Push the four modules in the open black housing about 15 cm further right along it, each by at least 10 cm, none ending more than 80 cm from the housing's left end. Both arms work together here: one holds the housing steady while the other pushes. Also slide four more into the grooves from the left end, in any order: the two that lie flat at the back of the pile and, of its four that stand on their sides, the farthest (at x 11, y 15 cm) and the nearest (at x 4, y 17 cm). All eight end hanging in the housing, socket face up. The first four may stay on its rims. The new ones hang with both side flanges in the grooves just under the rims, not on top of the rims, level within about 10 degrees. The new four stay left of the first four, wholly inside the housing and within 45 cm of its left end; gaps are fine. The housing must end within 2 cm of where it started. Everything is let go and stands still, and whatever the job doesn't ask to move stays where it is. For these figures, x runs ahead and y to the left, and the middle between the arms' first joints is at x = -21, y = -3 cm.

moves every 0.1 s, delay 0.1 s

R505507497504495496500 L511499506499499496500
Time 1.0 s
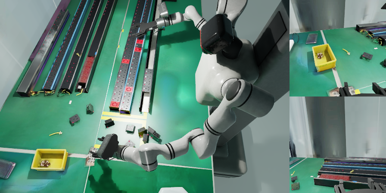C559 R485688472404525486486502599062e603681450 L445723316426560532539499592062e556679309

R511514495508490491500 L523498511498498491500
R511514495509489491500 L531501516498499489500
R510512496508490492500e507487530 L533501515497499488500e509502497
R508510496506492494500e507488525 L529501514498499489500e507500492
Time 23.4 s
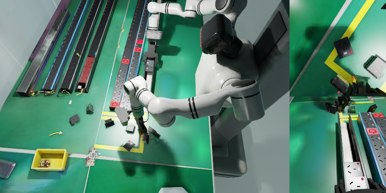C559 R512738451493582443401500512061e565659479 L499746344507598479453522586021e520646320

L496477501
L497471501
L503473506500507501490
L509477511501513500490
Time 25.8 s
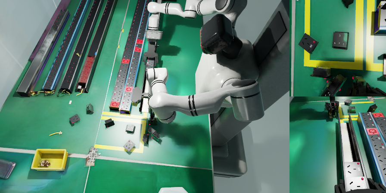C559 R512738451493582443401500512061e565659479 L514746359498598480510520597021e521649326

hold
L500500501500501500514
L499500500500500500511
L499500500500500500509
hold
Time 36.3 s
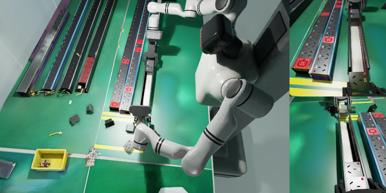C559 R512738451493582443401500512061e565659479 L501741364501576565600503495048e547663287

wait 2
L502499500498500504490
L503497499496500507490
L502499496497500505490
L500501496
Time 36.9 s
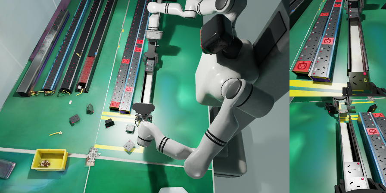C559 R512738451493582443401500512061e565659479 L502740364497578563600508495048e549663285

L500501498
hold
hold
L500500502
L501499505
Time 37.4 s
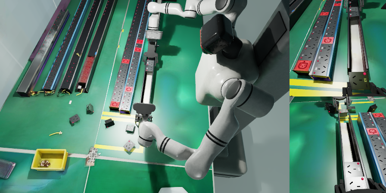C559 R512738451493582443401500512061e565659479 L502740364496578562599509495048e549663285

L501499507
L501499507
L501500505
L501501503
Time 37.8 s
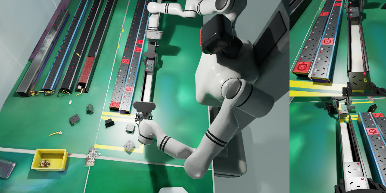C559 R512738451493582443401500512061e565659479 L502740365496578562599509495048e549663285

L501501503
L501501503
L501501503
L501501502
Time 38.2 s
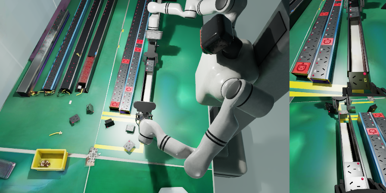C559 R512738451493582443401500512061e565659479 L502740366496578562599509495048e549664286

L502500502
L502499502498501501490
L502499502498501500490
L502499502500502499490
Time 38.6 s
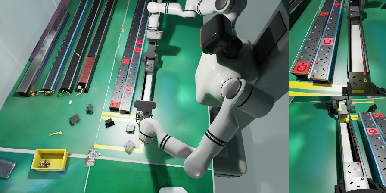C559 R512738451493582443401500512061e565659479 L502740366495579561599510495048e549663286

L502500503500502498490
L502500503500501497490
L502499503500501497490
L502499503499502498490
